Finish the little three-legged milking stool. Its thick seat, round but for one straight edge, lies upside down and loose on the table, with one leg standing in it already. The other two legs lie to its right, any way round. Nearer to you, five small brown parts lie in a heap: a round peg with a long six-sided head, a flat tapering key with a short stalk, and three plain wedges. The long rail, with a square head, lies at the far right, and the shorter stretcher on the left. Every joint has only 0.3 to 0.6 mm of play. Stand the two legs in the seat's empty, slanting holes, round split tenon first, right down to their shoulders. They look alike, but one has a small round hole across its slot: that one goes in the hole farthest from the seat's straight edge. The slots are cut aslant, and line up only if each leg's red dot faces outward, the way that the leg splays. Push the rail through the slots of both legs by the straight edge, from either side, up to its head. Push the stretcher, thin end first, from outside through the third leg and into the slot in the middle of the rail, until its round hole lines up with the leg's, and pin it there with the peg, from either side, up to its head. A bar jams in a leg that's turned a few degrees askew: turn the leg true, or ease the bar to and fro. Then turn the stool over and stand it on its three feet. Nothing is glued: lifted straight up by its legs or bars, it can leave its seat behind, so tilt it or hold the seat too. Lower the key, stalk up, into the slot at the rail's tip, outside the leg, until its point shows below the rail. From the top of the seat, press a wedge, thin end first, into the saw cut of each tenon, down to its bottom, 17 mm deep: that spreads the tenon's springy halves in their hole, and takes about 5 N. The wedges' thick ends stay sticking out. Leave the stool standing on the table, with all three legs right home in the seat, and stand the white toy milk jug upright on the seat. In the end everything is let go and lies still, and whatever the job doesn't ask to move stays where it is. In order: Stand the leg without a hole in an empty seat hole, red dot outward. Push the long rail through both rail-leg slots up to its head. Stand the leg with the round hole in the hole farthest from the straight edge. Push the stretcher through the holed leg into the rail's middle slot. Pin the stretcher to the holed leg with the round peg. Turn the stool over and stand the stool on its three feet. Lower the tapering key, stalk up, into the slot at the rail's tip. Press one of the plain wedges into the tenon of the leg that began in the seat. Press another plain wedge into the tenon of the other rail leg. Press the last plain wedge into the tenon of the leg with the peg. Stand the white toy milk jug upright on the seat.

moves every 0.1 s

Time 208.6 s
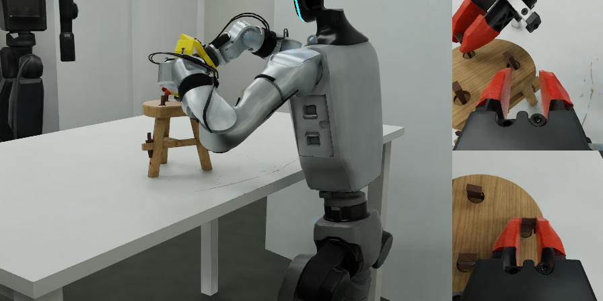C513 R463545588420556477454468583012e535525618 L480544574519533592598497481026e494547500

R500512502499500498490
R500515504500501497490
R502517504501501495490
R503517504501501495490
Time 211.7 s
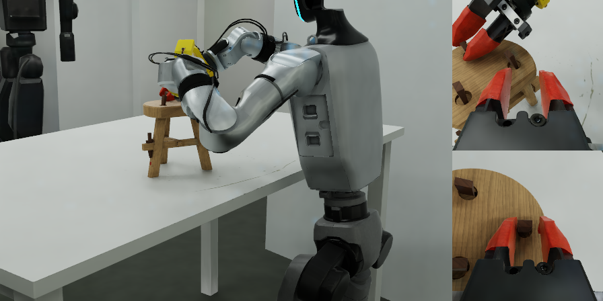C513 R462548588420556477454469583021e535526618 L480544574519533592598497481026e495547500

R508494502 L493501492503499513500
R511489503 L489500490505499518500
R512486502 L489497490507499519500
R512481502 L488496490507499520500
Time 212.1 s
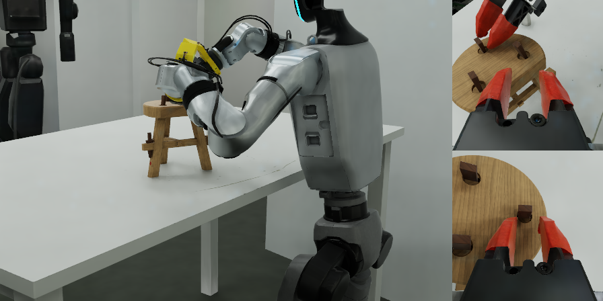C513 R466547590422559478454470583021e537525620 L477545571512532594597515483026e498549497

R512477501 L488497490506499520500
R514475516498510501500 L488498490506499520500
R516473530496520500500 L488498489506499519500
R518483540495527502538 L489499489506499519500
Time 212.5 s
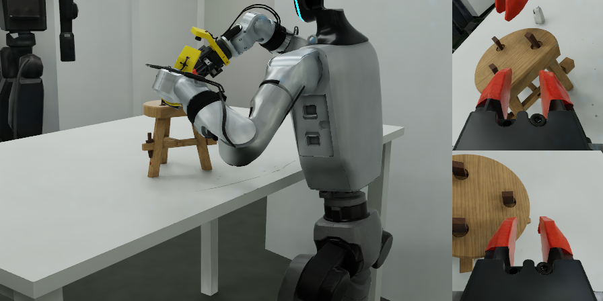C513 R471542598420560490467472590027e541524622 L473544567504527596592536486026e502552495

R519495543494529504538 L489499489505499520500
R519504543494529506525 L489499489505499520500
R518506543495530508506 L489499489505500519500
R517507543495530510500 L490500489505500519500
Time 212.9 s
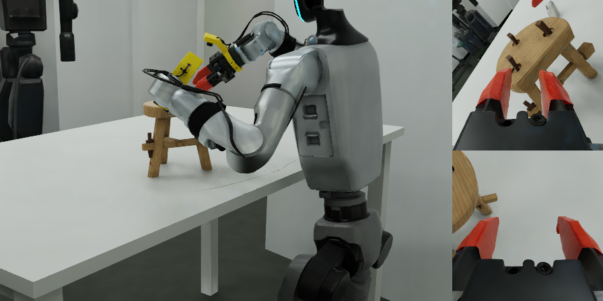C513 R479547614420558516503476597058e548532625 L468544563497521598582556490026e505555496

R517508543495530510500 L490501489504499519500
R516507545495530510500e519527498 L494501493503500513500
R516508546495531510500e516527495 L498501497501500506500
R516508548496531511500
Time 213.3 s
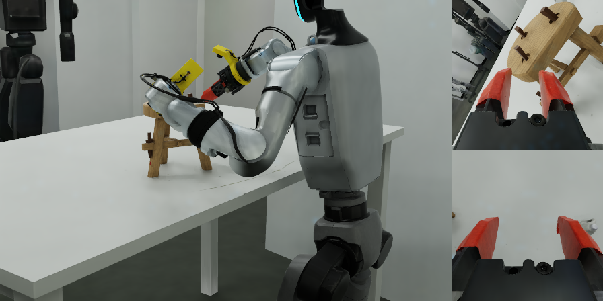C513 R486554628426555540538484591058e555542624 L466544560494518598574567493026e506557497

R518507550498532511500 L502499501
R517513548498531511500 L502499501
R517519547498530512500 L502499501
R517529546500529513500
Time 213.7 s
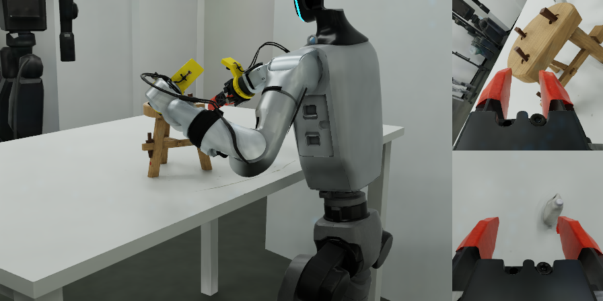C513 R492563644441551562569492572058e561550621 L466544561494518598573567492026e506557497

R516535544502527515500
R509521529503517511500
R502503515504508507500
R498492505503502504500
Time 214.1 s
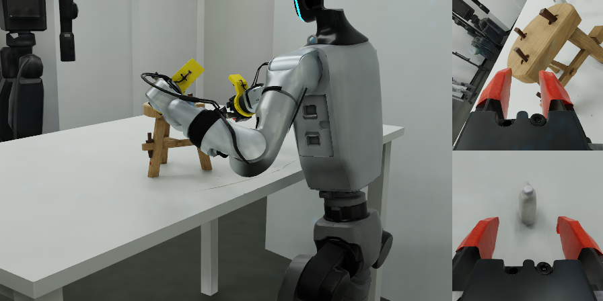C513 R496572653450546573582498557058e563555617 L466544561494518598573567492026e506557497

R497493501502500503500
R497493500502500503500
R497493500502500503500
R498494500
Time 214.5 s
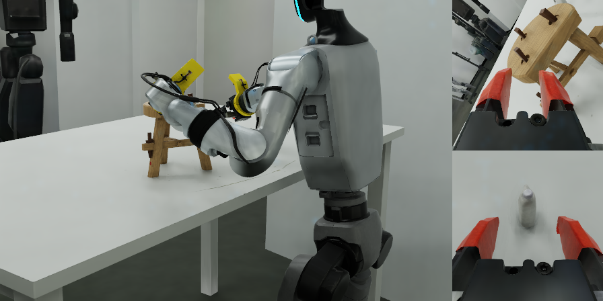C513 R496571653449544574582499557058e563555617 L466544561494518598573567492026e506557497

R498496500
R499497500
hold
hold
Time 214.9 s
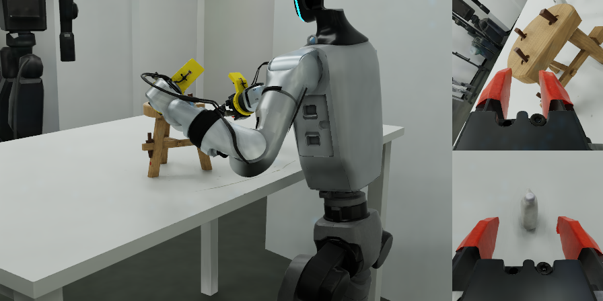C513 R495570653448543574582500557058e563555617 L466544561494518598573567492026e506557497

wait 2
R496512506500502499500
R492521511500504500500
R492524512500504499500
R493519513500503499500
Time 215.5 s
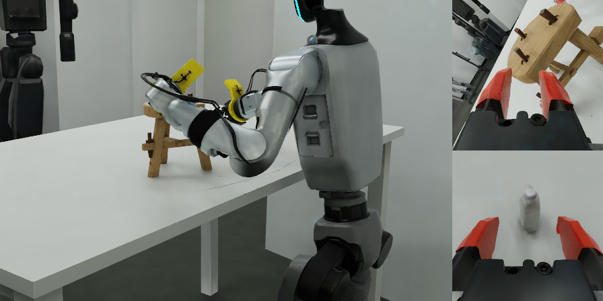C513 R493576656451543576584500554058e559556616 L466544561494518598573567492026e506557497

R493515513
R493513512
R496510508
R496507507
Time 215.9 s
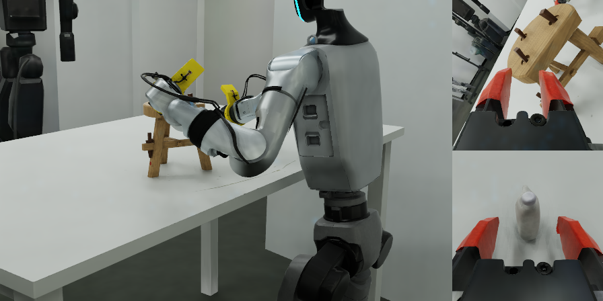C513 R491579660452543577585499553058e556555615 L466544561494518598573567492026e506557497

R496505506
R495505506
R495506505
R495506505
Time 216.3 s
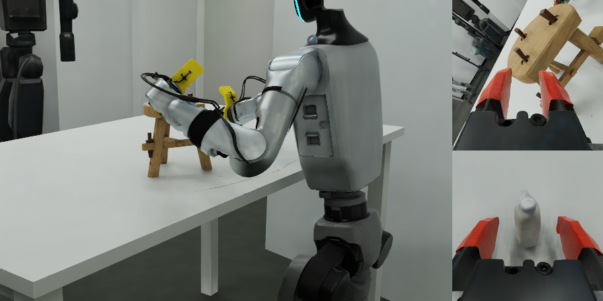C513 R489581662452543577585499553058e554555615 L466544561494518598573567492026e506557497

R496505505
R497503503500500500460
R498502501500500500460
R498501499500500500468
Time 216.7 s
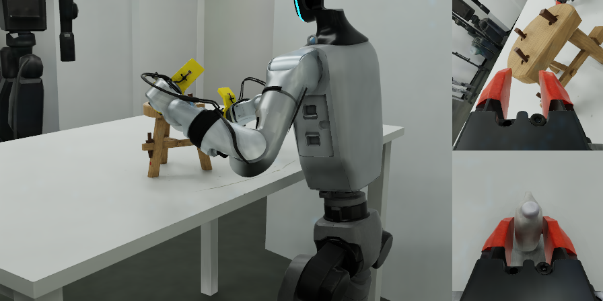C513 R489582664453543577585500553025e553554615 L466544561494518598573567492026e506557497

R498501499500500500487
R498500499500500500489
R498500499500500500489
R499500498500499500489
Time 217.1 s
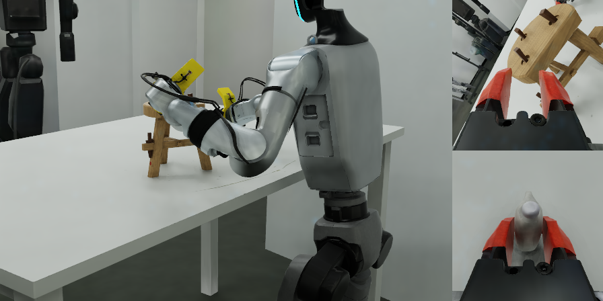C513 R489582664453543577585500552024e552554615 L466544561494518598573567492026e506557497

hold
hold
hold
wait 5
R497477496500498499490
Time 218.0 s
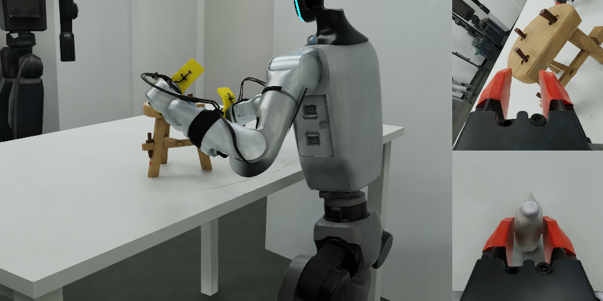C513 R488581663452543577584499553024e553553616 L466544561494518598573567492026e506557497

R494452491499495499490
R485438476498487499490
R478439462497480499490
R475443455496477497490
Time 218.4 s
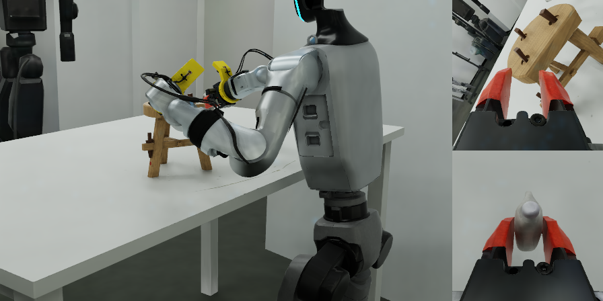C513 R483561655441544568575498566024e553547621 L466544561494518598573567492026e506557497

R476443455496476497490
R476445456496476497490
R478447457496476496490
R478448456495477496490
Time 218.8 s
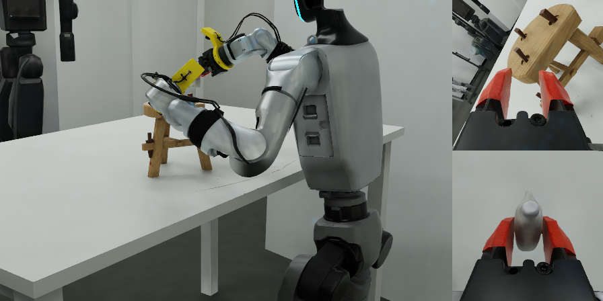C513 R474540640425547547552497585024e546535623 L466544561494518598573567492026e506557497

R480450458495477495490
R484466451495476497490
R488481443496474498490e483488490
R493499432497471500490e487508490
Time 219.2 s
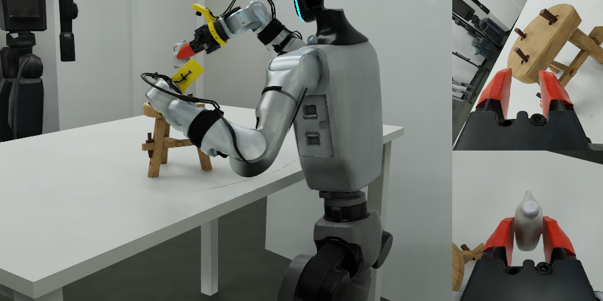C513 R468528623417551523526498597024e539526621 L466544561494518598573567492026e506557497

R496502426498469504490
R499505425499470506490
R499507423499469506490
R499507423499470505490
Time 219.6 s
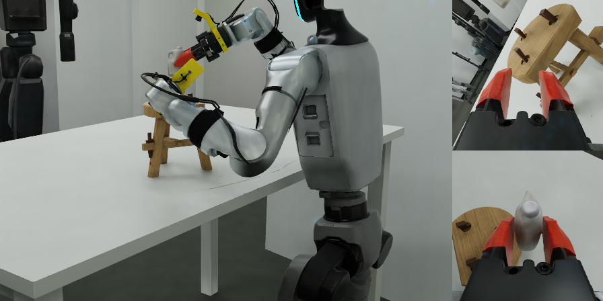C513 R468531596412547489488501599024e536532617 L466544561494518598573567492026e506557497

R498508425499471505490
R498505452499481504490
R498502480500492502490
R498499498
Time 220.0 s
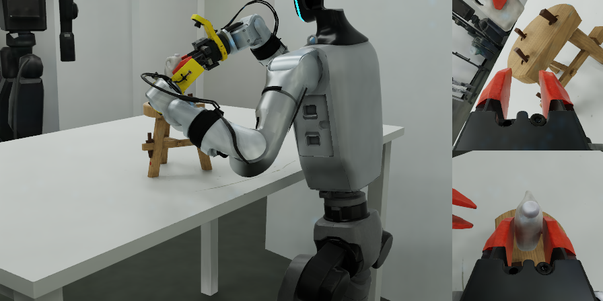C513 R468533581415544471467500594024e533534614 L466544561494518598573567492026e506557497

R499498500
R499497500
R499497500
R499498500
R499498500
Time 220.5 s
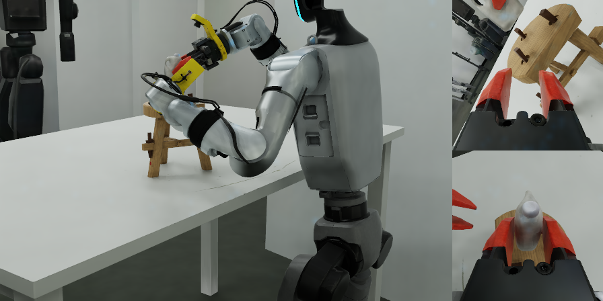C513 R468533581415544471467500595024e533534614 L466544561494518598573567492026e506557497

hold
hold
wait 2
R499503499
R499505498
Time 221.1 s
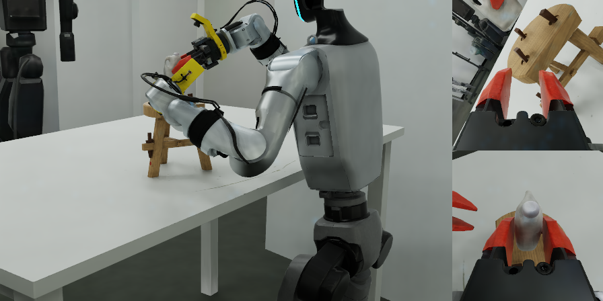C513 R467533581415543470467500595024e533534614 L466544561494518598573567492026e506557497

R499508497
R499510497
R499510497
R499508498
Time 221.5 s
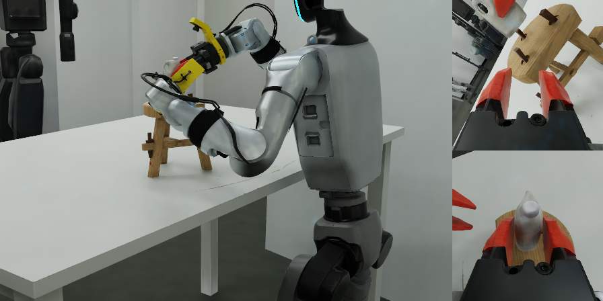C513 R467535580415543471468501595024e533536613 L466544561494518598573567492026e506557497

R500508499
R500509499
R500510500
R500510500
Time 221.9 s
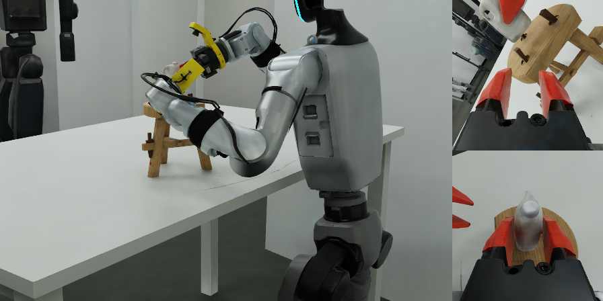C513 R467538580415543470468501595024e534538613 L466544561494518598573567492026e506557497

R500510500
R500510500
R500510500
R501510500
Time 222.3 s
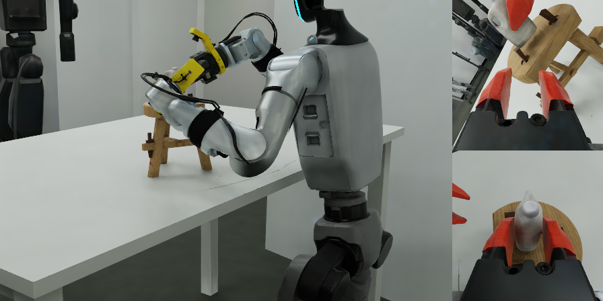C513 R467541580415543470468501595024e535540613 L466544561494518598573567492026e506557497

R501510500
R501509500
R500509501
R500510501
